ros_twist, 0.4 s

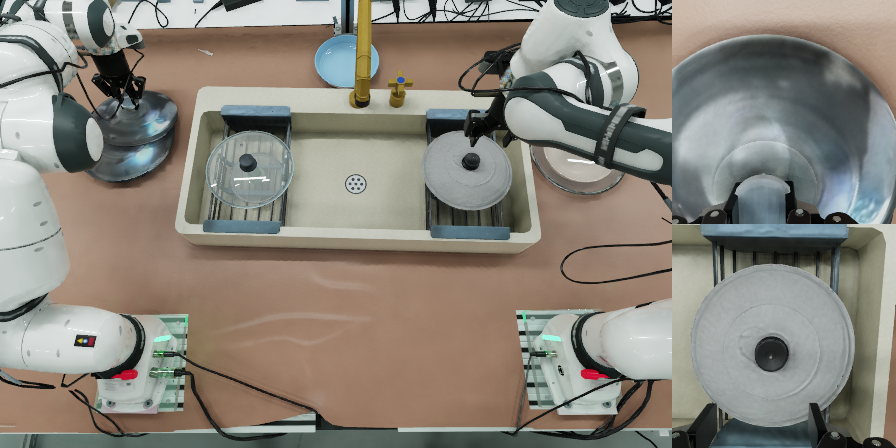R 406 -292 268, -2 1 -100, -4 -100 -1, 67. L 653 632 78, -27 9 -96, -4 -100 -8, 32. Camera -38 30 1035, 32 1 -95, 0 -100 -2

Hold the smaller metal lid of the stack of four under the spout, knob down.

right_twist: {linear: {x: 0.000, y: 0.000, z: -0.001}, angular: {x: 0.00, y: 0.00, z: 0.00}}
right_gripper: {position: 0.067}
left_twist: {linear: {x: -0.010, y: 0.003, z: 0.116}, angular: {x: -0.07, y: -0.21, z: -0.02}}
left_gripper: {position: 0.000}
